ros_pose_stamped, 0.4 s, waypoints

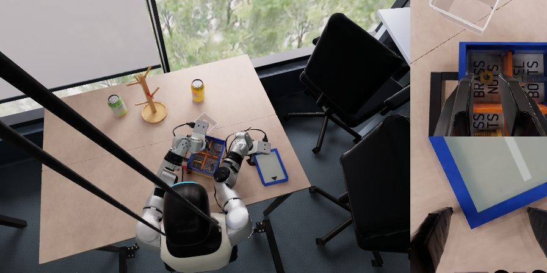R 316 -283 12, -13 -42 -90, -95 30 0, 72. L 379 -57 106, 51 -22 -83, -40 -92 0, 22. Camera -87 -39 1041, 46 -3 -89, -11 -99 -2
right_pose: {position: {x: 0.3163, y: -0.2833, z: 0.0122}, orientation: {x: 0.577, y: -0.785, z: 0.132, w: 0.181}}
right_gripper: {position: 0.0719}
left_pose: {position: {x: 0.3789, y: -0.0572, z: 0.1061}, orientation: {x: 0.935, y: -0.198, z: 0.287, w: 0.058}}
left_gripper: {position: 0.0220}

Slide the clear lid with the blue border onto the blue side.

right_pose: {position: {x: 0.3134, y: -0.2824, z: 0.0080}, orientation: {x: 0.580, y: -0.784, z: 0.128, w: 0.184}}
right_gripper: {position: 0.0720}
left_pose: {position: {x: 0.3764, y: -0.0598, z: 0.1062}, orientation: {x: 0.935, y: -0.201, z: 0.285, w: 0.062}}
left_gripper: {position: 0.0208}
